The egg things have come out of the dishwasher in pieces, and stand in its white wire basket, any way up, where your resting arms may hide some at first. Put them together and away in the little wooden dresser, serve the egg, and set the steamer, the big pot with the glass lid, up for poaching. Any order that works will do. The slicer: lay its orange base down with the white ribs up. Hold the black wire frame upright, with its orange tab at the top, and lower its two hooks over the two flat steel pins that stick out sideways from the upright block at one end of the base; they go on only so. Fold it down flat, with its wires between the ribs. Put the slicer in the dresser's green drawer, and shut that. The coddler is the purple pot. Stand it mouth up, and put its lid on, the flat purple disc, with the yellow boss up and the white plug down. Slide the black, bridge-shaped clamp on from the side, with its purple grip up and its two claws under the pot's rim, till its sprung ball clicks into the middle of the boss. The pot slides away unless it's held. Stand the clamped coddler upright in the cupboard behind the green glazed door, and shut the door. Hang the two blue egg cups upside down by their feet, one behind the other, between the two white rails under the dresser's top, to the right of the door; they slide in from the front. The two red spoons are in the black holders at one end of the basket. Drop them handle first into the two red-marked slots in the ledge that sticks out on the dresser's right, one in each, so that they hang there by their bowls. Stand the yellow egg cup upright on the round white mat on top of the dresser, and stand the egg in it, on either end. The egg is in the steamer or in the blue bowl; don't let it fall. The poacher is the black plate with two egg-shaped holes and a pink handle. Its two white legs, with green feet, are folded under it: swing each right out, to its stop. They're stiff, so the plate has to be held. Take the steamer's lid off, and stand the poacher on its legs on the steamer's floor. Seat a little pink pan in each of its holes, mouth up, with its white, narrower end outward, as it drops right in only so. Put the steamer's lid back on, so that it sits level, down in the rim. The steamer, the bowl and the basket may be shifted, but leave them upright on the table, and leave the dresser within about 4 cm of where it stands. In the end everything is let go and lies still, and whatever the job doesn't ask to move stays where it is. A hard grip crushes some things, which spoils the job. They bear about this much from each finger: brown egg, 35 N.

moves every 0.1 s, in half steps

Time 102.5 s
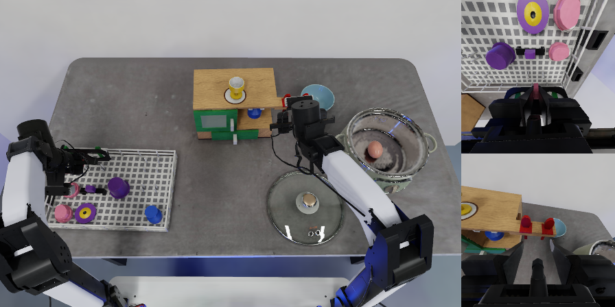C563 R554685373507561579599486503053 L393706341500595532400499503009

R638502446450500491500
R632498445448502499500
R629496450447502505500
R630500464449502514500
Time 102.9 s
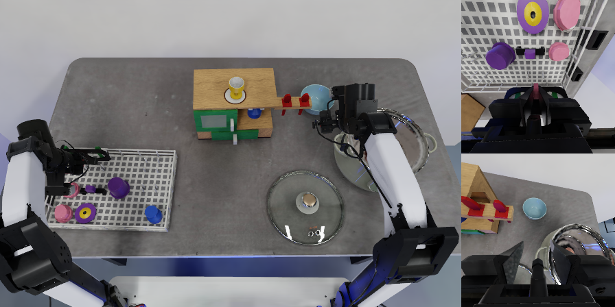C563 R581683366509582557599487503053 L393706341500595532400499503009

R632506470448504519500
R632508462453506527500
R629510450458508534500
R609528447464508539500
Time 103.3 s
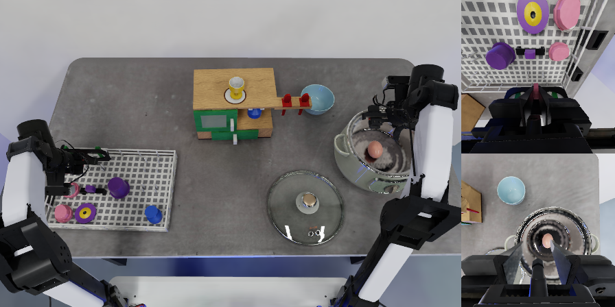C563 R609683362497594534600504497053 L393706341500595532400499503009

R589548446468508539500
R547578465474502530500
R519594489482498520500
R498562504492496510500
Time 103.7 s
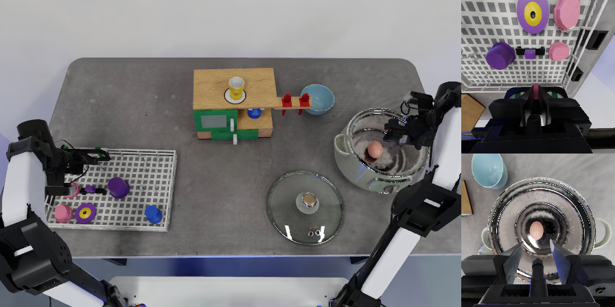C563 R620698356482597519598519492053 L393706341500595532400499503009

R495524506499498506500
R494496502
R494496499
R494496499
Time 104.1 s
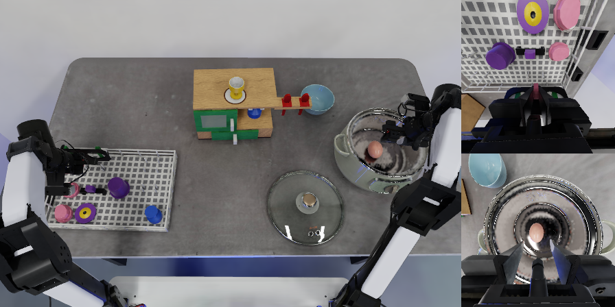C563 R620700357482596519598520492053 L393706341500595532400499503009

R494498499
R496498498
R496500498
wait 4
R493508505492500488500
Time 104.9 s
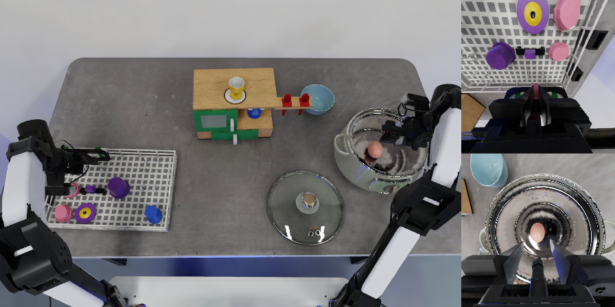C563 R619700357481596519598520493053 L393706341500595532400499503009

R490518510487500477500
R489532515481500469500
R492544517479502466500
R503548508480504478500
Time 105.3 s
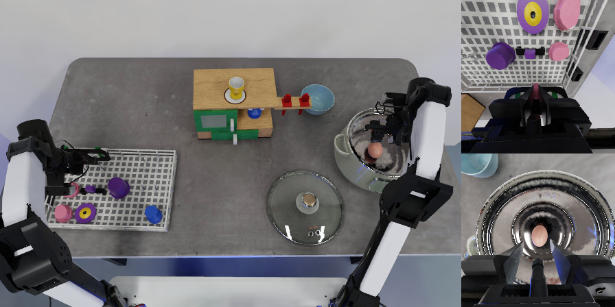C563 R615705360497600508600504494053 L393706341500595532400499503009

R508548502480504489500
R512546496486504497500
R507544495492504498500
R506534498
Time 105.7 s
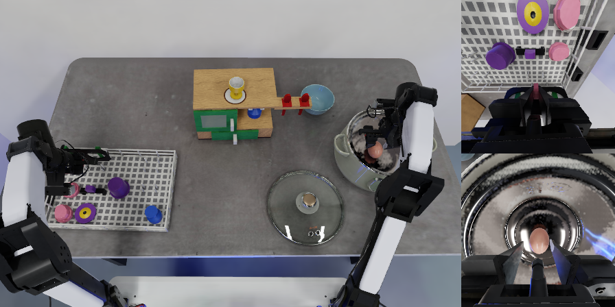C563 R615714359498600500600502493053 L393706341500595532400499503009

R508524504
R508508504
R507502503
R506500501499502496483
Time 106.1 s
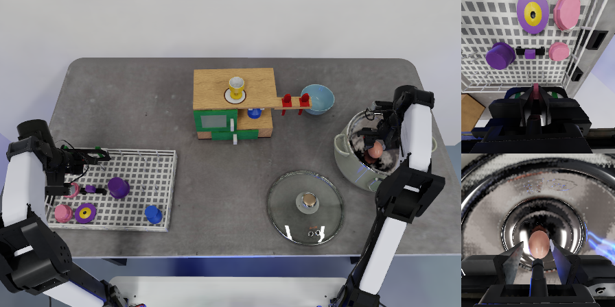C563 R615716360498600500600502492050 L393706341500595532400499503009

R506500501499502496483
R506500501499500498490
R506500501499500498495
R506502498499502498495
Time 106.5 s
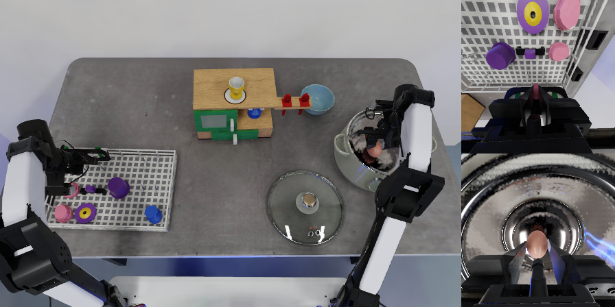C563 R616715360499600501600501492042 L393706341500595532400499503009

R505504497499502498495
R503504498499500498505
hold
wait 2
R501480502
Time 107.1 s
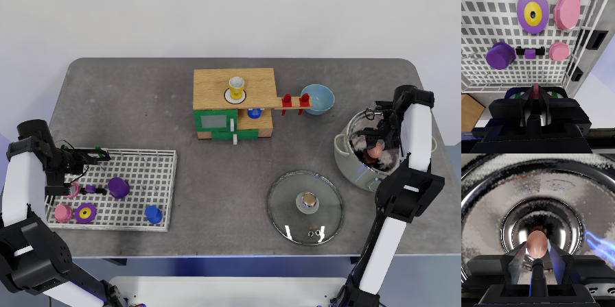C563 R616715360500600500600500492042 L393706341500595532400499503009

R501460502504500499500
R492428503511500498500
R486408505517498496500
R453390527527490493500
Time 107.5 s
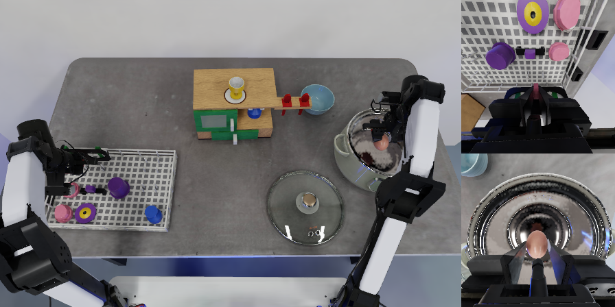C563 R616702362503600509600497492042 L393706341500595532400499503009

R425390547534484493500
R392412558537480497500
R377428558536478499500
R368436555538478503500
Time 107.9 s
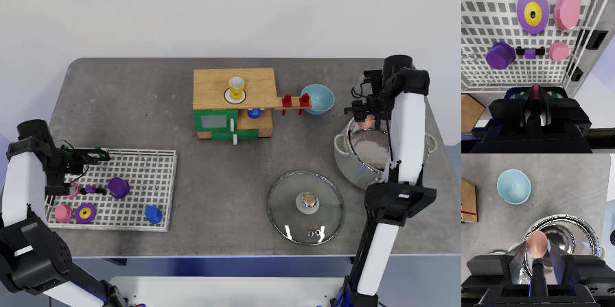C563 R596687371504595530600494505042 L393706341500595532400499503009

R362442546539476504500
R356440534541476506500
R353438526540476509500
R354436511541476513500
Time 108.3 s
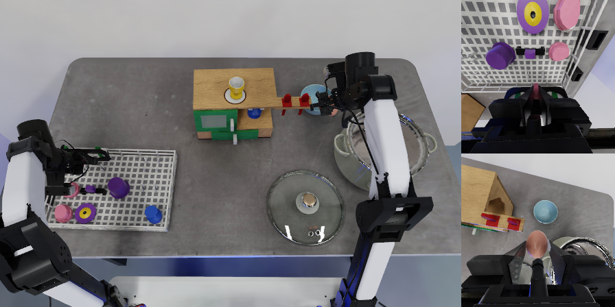C563 R569678376494586550598495520042 L393706341500595532400499503009

R354438499539476514500
R356436488539474517500
R358436481540474519500
R362444500535476519500
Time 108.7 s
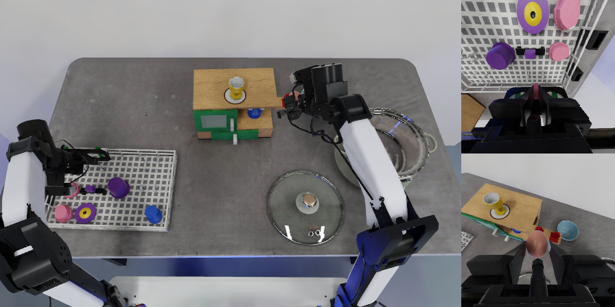C563 R542669372478573565593497536042 L393706341500595532400499503009

R366448524532478519500
R381466546526484516500
R392476555520486515500
R436482537512492511500
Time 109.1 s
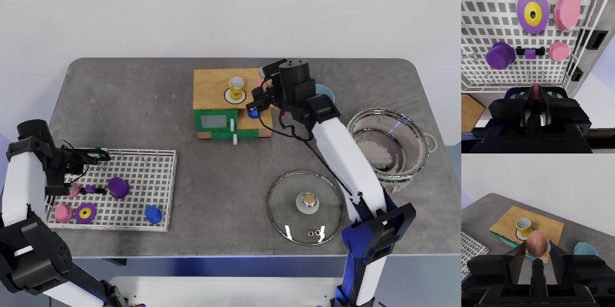C563 R521666379465562570589500545042 L393706341500595532400499503009

R473486514507496507500
R495484503505500504500
R495484503505500504500
R496484501505498504500
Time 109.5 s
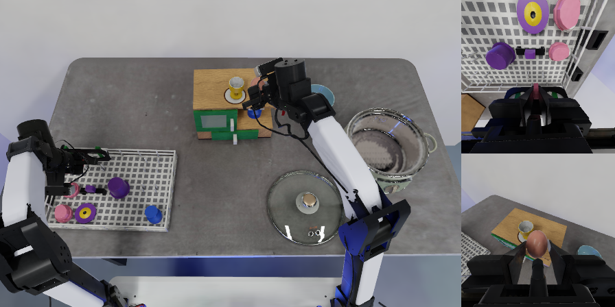C563 R520665380464561571589500545042 L393706341500595532400499503009

R497484502505498504500
R496488501
R498494501
R497496499
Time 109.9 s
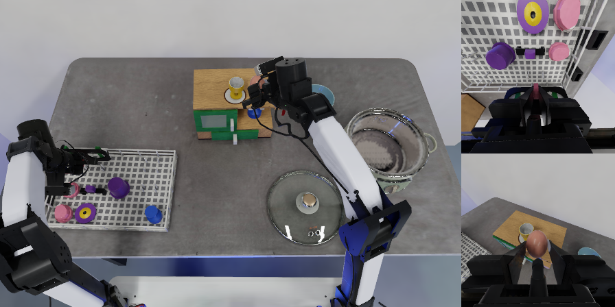C563 R519664381463559572589501546042 L393706341500595532400499503009

hold
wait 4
R488498508512500506500
R478498518525500512500
R470492528536502517500
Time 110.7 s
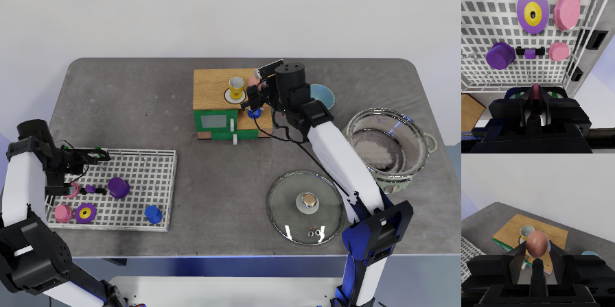C563 R517665382460551576589501546042 L393706341500595532400499503009

R466486531541502520500
R466482531544502521500
R467480533545502523500
R467480533545502523500
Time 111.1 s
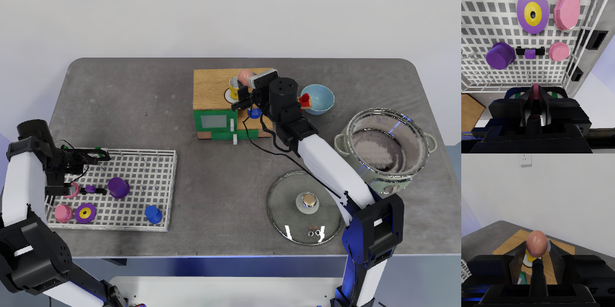C563 R510663387454524586588500547042 L393706341500595532400499503009

R466488531544502521500
R474502525534502518500
R481506518526502513500
R491516511515504507500
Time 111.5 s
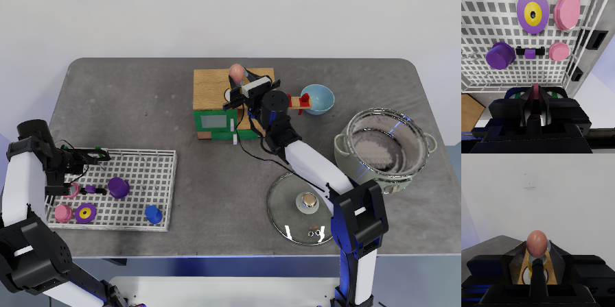C563 R505663391453501588588500547042 L393706341500595532400499503009

R500526507505504504500
R501530504
R501528504
R502526503
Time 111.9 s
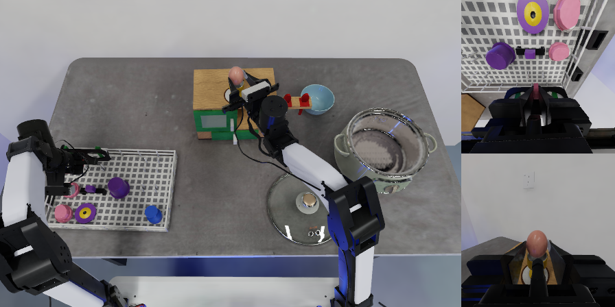C563 R505666391453499588588500547042 L393706341500595532400499503009

R502526503
R501524504
R501522504
R502518503
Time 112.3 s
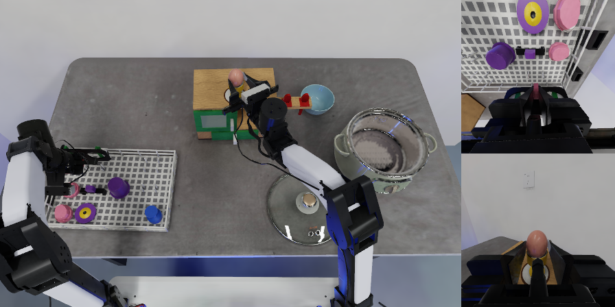C563 R505668391453499588588500547042 L393706341500595532400499503009

R502516503
R502516503
R502514503
R501514504
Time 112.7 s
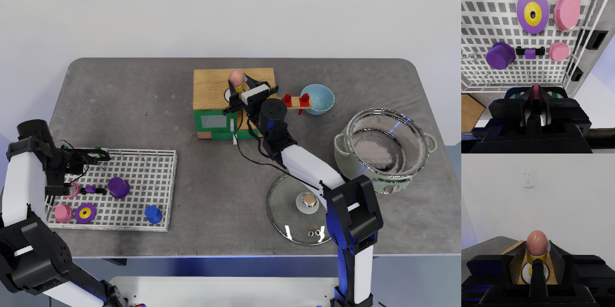C563 R505668391454499589589500546042 L393706341500595532400499503009

R499512503
R501508502
R501508502
R501508502
R501508502
R500508500
R500506500
R500508500
R500506500
R500506500
R500506500
R500506500
R500506500
R500506500
R500504500
hold
R500504500
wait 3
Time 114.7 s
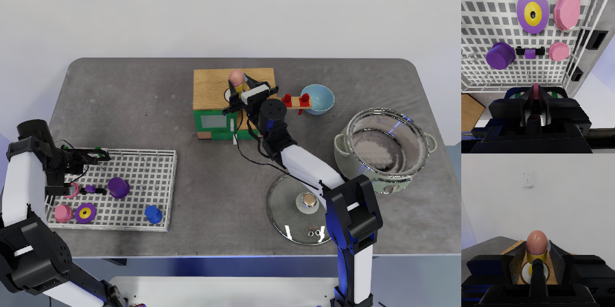C563 R505668392454499589589500546042 L393706341500595532400499503009

R500504500500500500516
R500504500500500500516
R500494500503500501511
R499466498508500504500
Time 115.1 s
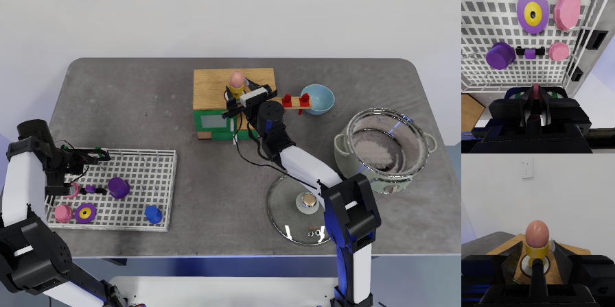C563 R505674392454504589589500546057 L393706341500595532400499503009

R500466500508500504500
R502472499508500504500
R500484500
R499494498 L531494513506522501492
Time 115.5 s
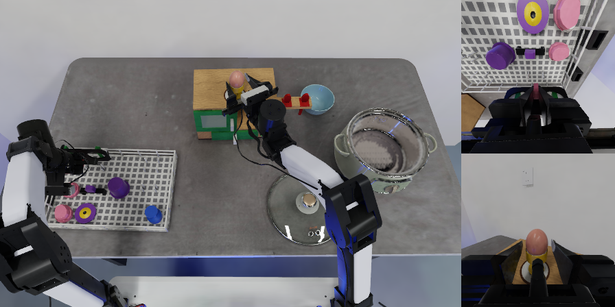C563 R505670392454500589589500546057 L393706341500595532400499504009

L563486527511544502492
L605476539520568501492
L623472541524580500492
R509496482 L635466533529588500493
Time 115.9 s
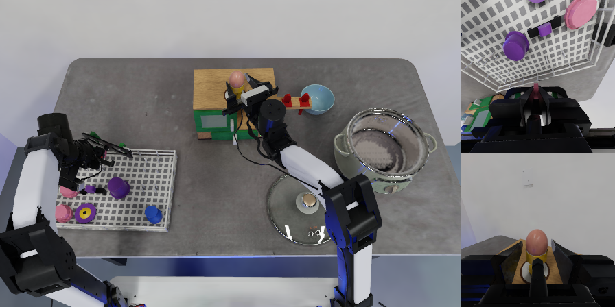C563 R505670391454500589589500546057 L412702348515590540410496544009

R520492462 L635466526530588501492
R528480435498498501500 L636462513534588503493
R530476416 L638460507536586502493
R498480395485490513505 L638456495540586502493
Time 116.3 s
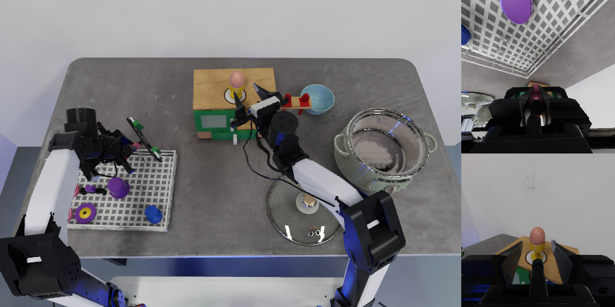C563 R510666378453501589589502546058 L438695350538582543446482582009

R462488381471482522505 L636456489542586500492
R444504366459478526500 L633454479545584498493
R451514361455480526500 L632452470547584497493
R464524360454482525500 L629448458548582496493
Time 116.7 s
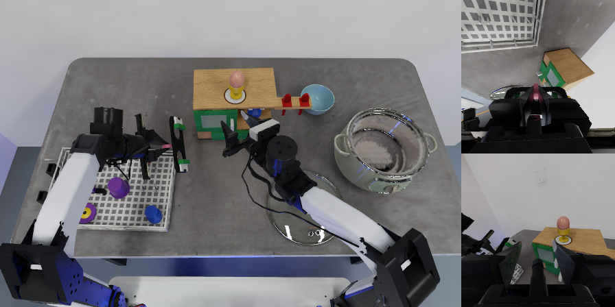C563 R501665352441511580579527555062 L463687345560571537493459591009

R474528360453484523500 L624448451549582493493
R484536360450484520500 L618446443552578491492
R493540364451486517500 L614446436553576488493
R504544371453488516500 L585454447543560488493
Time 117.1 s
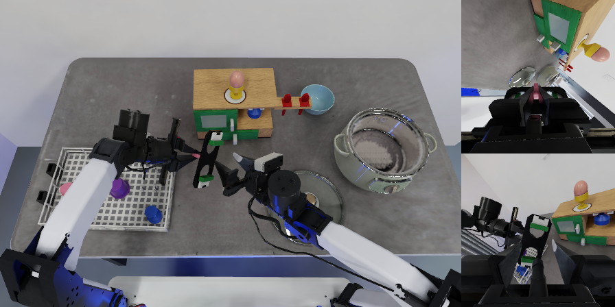C563 R498670325430525567568552552062 L484678334578558522530434569009

R511546378455492512500 L558468460532544490493
R511538414467494508500 L526482482520522494493
R511528446476498504500 L514486493511510495493
R507516475488500501500 L504492499505504497493
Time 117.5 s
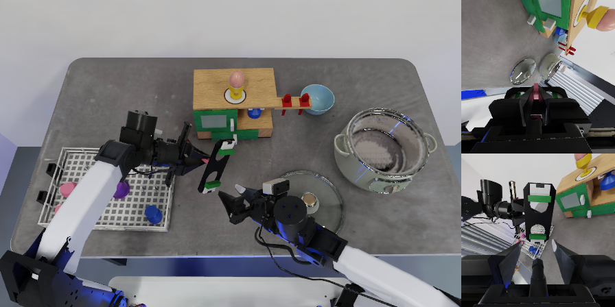C563 R500675309426533558563565543062 L489675331582555517536427558009

R502506489 L504494499
R502504499 L504494499
L504494499
L504496499
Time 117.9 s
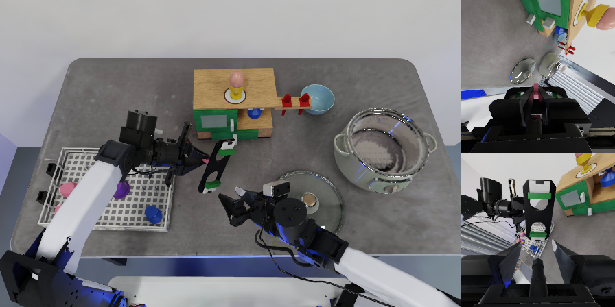C563 R500676309426533558563565543062 L489675331582554517536427557009

L503496501
hold
hold
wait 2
R483508514
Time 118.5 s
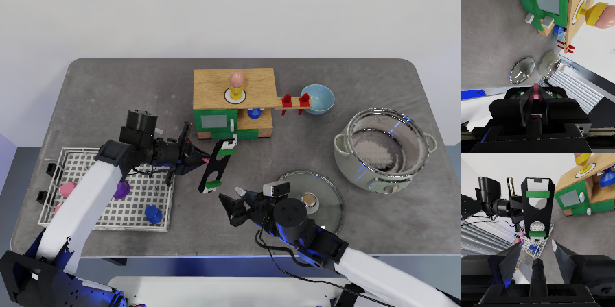C563 R499676309426534558564565542062 L490674331583553517536426557009

R463516528
R453516535500500500500
R452508536
R465502527
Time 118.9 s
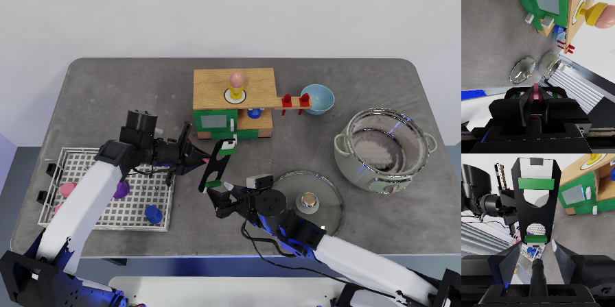C563 R492681314427536558565564541062 L490674331583553517536426557009

R478498518
R490492510
R493494505
R495494503501500502460
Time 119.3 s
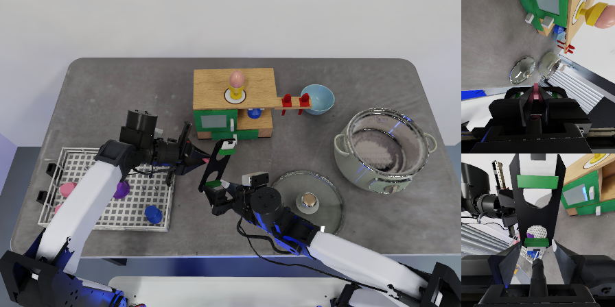C563 R490681316427536558564564542055 L490674331583553517536426557009

R497494502500500500460
R497494502500500500460
R497496502500500500460
R499496503501500502460
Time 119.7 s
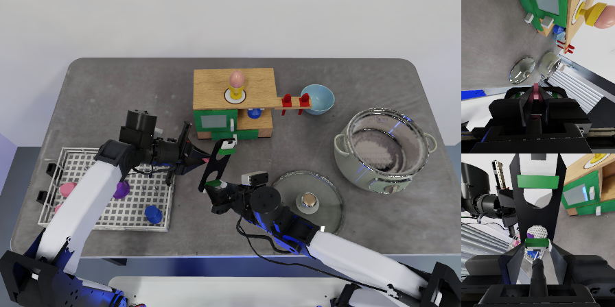C563 R490681316427536558564564542046 L490674331583553517536426557009

R499496503501500502460
R498496501505504504490 L492510503488490494492
R500496500510508508490 L483518507478478486492
R503492501514514510490 L477520506469470483492
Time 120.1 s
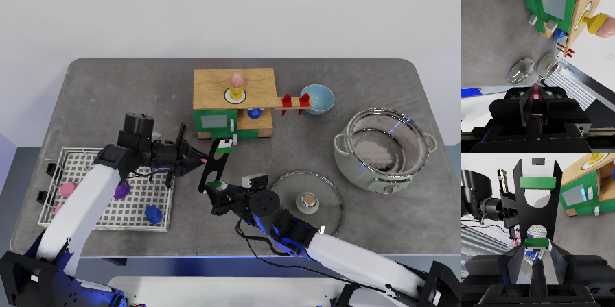C563 R490682316428534561565564541046 L488677331584550519528429564009

R503488501516514513490 L476518507468468481493
R504488502516516513490 L476518504465468481493
R504488502516514513490 L476520504465468481493
R503488501515514511490 L477520499465468481493
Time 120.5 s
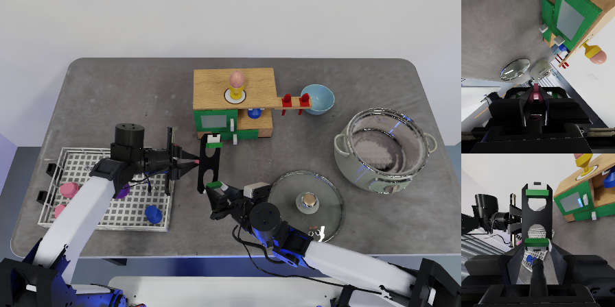C563 R490682315432524569565564541046 L483681332586545526506441580009

R503488501515514511490 L479522498466468479493
R503488501515514511490 L479522495466470479493
R506488501515514511490 L481522494465470481493
R504488499515514511490 L483522490465470481493
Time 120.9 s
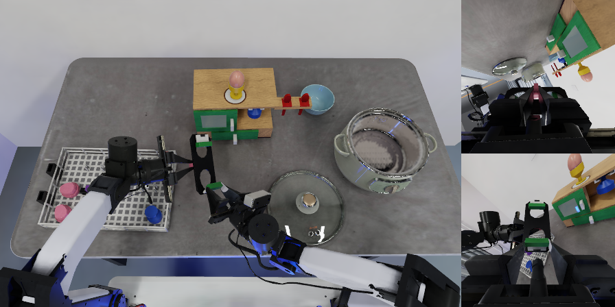C563 R491682315437515576564564541046 L480685331585540534484458589009

R504488499517514510490 L484522487464468479493
R504490499517514510490 L485524486464470479493
R504490499517514510490 L489524484465470478493
R503492498517512510490 L489524481465470478493
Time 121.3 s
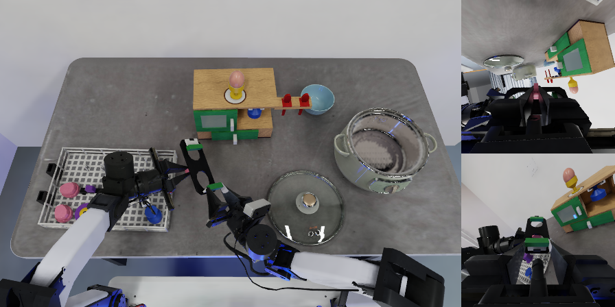C563 R491682315443504582564565541046 L477689329582537543462479590009

R505492497516512509490 L492522478466470479493
R505492497513510508490 L495518479469474483493
R503494498512510506490 L496516481473478485493
R502496496509506506490 L497514485479484488493
